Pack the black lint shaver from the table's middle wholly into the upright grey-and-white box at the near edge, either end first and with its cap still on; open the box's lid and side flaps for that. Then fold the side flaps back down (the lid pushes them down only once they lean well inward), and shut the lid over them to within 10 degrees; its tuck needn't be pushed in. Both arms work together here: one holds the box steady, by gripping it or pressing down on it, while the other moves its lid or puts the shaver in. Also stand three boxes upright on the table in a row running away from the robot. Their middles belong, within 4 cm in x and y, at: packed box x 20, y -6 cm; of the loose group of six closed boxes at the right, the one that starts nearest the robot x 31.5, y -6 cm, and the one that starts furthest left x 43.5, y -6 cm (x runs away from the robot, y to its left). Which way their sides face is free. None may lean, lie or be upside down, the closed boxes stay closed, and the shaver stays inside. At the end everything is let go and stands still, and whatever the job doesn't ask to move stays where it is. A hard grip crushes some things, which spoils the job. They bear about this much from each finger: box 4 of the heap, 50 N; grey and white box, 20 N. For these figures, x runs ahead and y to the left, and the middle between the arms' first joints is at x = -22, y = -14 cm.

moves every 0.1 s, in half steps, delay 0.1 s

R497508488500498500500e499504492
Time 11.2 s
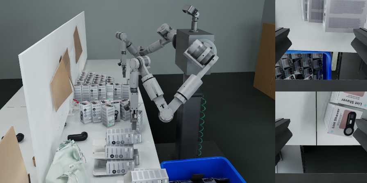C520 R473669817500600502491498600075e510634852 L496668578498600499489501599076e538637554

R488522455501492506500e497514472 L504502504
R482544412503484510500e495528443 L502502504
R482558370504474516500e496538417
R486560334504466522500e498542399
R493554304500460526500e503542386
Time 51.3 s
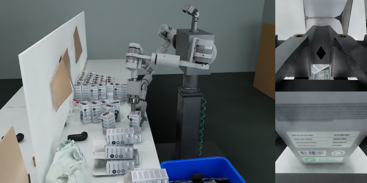C520 R497719677478554418404501526069e532659822 L495686674496600491596501473000e498567614

L502506498
L502506500
L502504500
L502504500
L500504500
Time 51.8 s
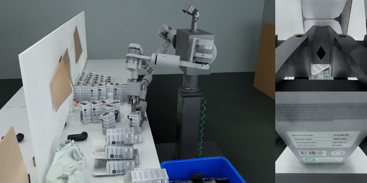C520 R497719677478554418404501526069e532659822 L496688674496600491596501473000e498568614

L500506500
L500506500
L502504500
L502504500
L500504500
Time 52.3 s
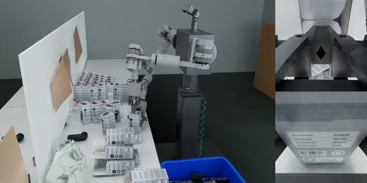C520 R497719677478554418404501526069e532659822 L496689674497600491596501473000e498569614

hold
hold
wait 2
L498510502
L493520505500498500500
L499516510
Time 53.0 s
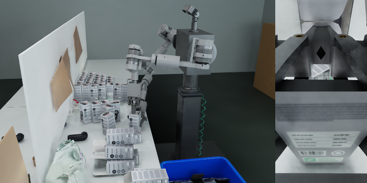C520 R497719677478554418404501526069e532659822 L496691674497600491596501474000e498569615

L507508513498498498500
L503492514
L501482514
L503480514
L501480508
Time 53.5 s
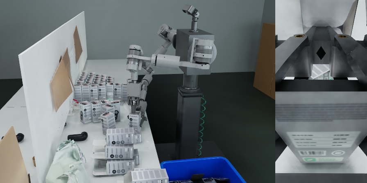C520 R497719677478554418404501526069e532659822 L496690677497599490597500475000e499570618

L501482510
L503482514
L502486516
L504488518
L505492515
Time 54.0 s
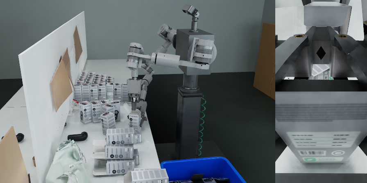C520 R497719677478554418404501526069e532659822 L496686680497599490597500474000e499568620

L503496510
L501498508
L501498506
L501498506
L501500506
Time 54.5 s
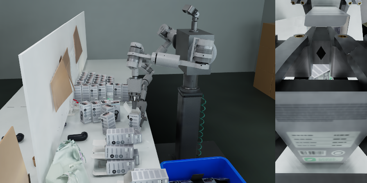C520 R497719677478554418404501526069e532659822 L497685682497599490597500474000e500567623

L502500504
L502500504
L502502504
L502502504
L502502504
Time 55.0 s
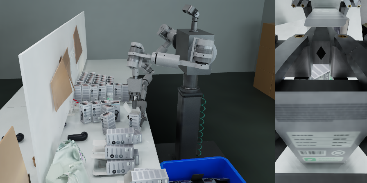C520 R497719677478554418404501526069e532659822 L497685684497599490597500474000e500568624

L502500504
L504500504
L502502504
L502502504
L502502504
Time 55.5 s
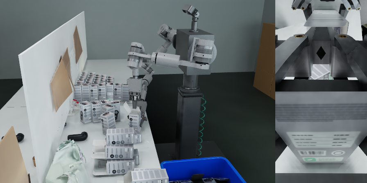C520 R497719677478554418404501526069e532659822 L498686685497599490597500474000e501568625

hold
hold
hold
hold
L497508492
L495518485
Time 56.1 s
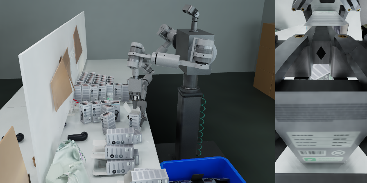C520 R497719677478554418404501526069e532659822 L498686685497599490597500474000e501568625

L495516487
L497518490
L497522494
L500526498
L502526502
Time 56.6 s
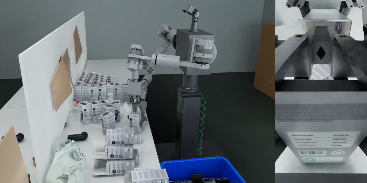C520 R497719677478554418404501526069e532659822 L498691683498600490597500474000e500571624

L498520496
L497514488
L493502485502500502500
L491492485
L497484490
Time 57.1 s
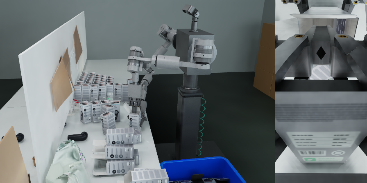C520 R497719677478554418404501526069e532659822 L497694681497600491597500474000e500573622

L501480494
L499478494
L497480494
L497482490
L497482488
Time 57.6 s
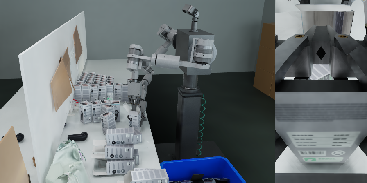C520 R497719677478553418404501526069e532659822 L497689679497600492597501474000e499570619

L495484485
L494488483
L492492481
L492494481
L494500479
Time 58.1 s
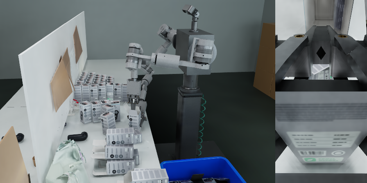C520 R497719677478554418404501526069e532659822 L495687675496600491597501475000e498567615

L496506478
L501496494502500498500
L503486512506500497500
L501490512
L503488510504500500500
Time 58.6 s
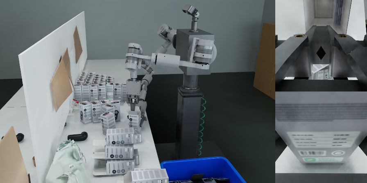C520 R497719677478554418404501526069e532659822 L495685673497600493597501475000e498566611

L505484515506500499500
L505478515506500499500
L503476510506500499500
L503476506506500499514
L504476504506500499506
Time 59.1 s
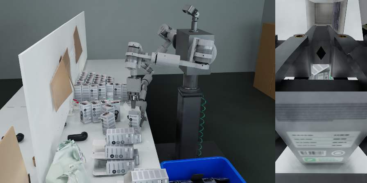C520 R497719677478554418404501526069e532659822 L496681676499600498597501475000e497564608

L504474500504500498516
L504474498502500500509
L504476498500500500528
L504474498500500500522
L504474498500500500534
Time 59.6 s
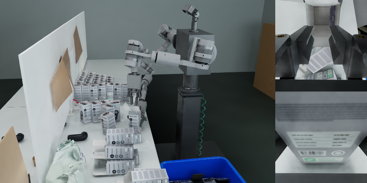C520 R497719677478554418404501526069e532659822 L497674676499600501597501474027e497561605

L504474500500500500522
L504474500500500500534
L504474498500500500522
L502486498500498500514
hold
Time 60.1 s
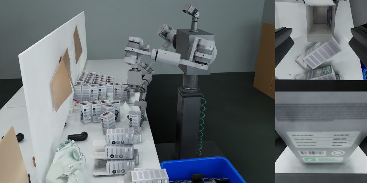C520 R497719677478554418404501526069e532659822 L498668676499600501597501474073e498557603

hold
hold
L441498508512476503500e495522469
L323500497529426509500e493562409
L294504468529416511500e496570397
L395506468514458505500e501538446
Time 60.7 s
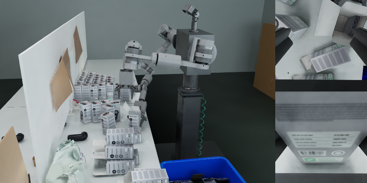C520 R497719677478554418404501526069e532659822 L476667675493599512599506508074e497562595

L481504490502492500500
hold
hold
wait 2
L496502504502498502500e500504500
L481506508504492504500e500514502
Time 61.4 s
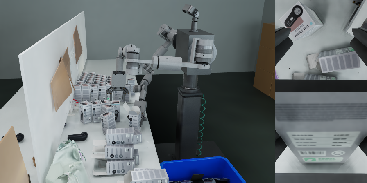C520 R497719677478554418404501526069e532659822 L468668672490598515598507520074e497568589

L460512514505484507500e499526506
L444520519507476509500e499540510
L430526521509470511500e499552512
L420530520511464513500e503562512
L412536518515458515500e505570513
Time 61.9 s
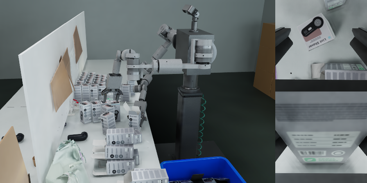C520 R497719677478554418404501526069e532659822 L454672676479596518591512540074e497577590

L408540513517454516500e509578513
L405546503517450516500e515586515
L408552493519448516500e519590514
L416558480519448516500e525590512
L425562467519448514500e529590511
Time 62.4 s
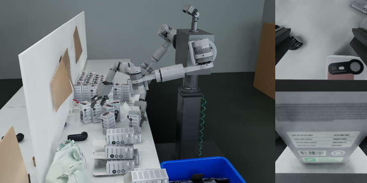C520 R497719677478554418404501526069e532659822 L428682677456588518560514579074e500597594

L434566458517450514500e535588511
L447572449515452513500e539586512
L461574442515454511500e541582508
L474576437513458511500e544576506
L486572438511462511500e544568506
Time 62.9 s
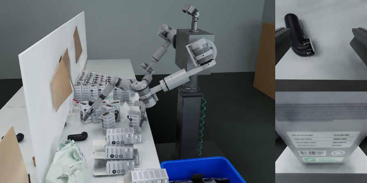C520 R497719677478554418404501526069e532659822 L413699663439579507517505598074e510619596

L496568441509468509500e542558506
L501560448507474507500e538548506
L506550456506480505500e532538505
L507536471504486504500e524528504
L506522482502490502500e514516505
